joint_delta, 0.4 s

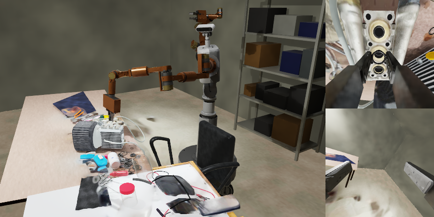R joints 130 18 5 -118 108 126 31, 190 -529 689, 100 3 3, 2 -89 46, 84. L joints -2 23 4 -65 -99 77 129, 693 734 107, 8 7 -99, -65 76 0, 20. Base. Head 56 32. Camera 236 2393 798, 7 -94 -34, -100 -8 0

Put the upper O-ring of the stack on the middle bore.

L507503502504498492502497 B500500500 E500500
